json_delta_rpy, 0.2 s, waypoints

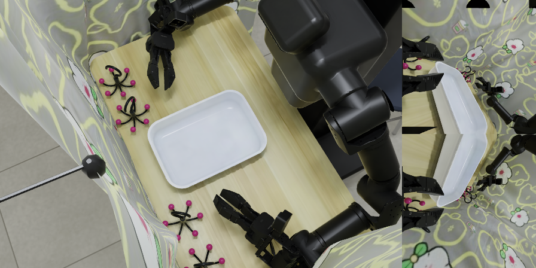R 351 -202 133, 39 91 -12, 79 -26 56, 33. L 348 213 135, 38 -92 -11, -78 -26 -57, 32. Camera 514 413 1316, -16 -32 -93, -90 45 0

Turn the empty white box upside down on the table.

{"right": {"position": {"x": -12.0, "y": 9.5, "z": -4.3}, "rotation": {"roll": -7.2, "pitch": -8.7, "yaw": 10.1}, "grip": 0.27}, "left": {"position": {"x": -9.8, "y": -10.1, "z": -6.1}, "rotation": {"roll": 7.1, "pitch": -8.3, "yaw": -10.1}, "grip": 0.28}}
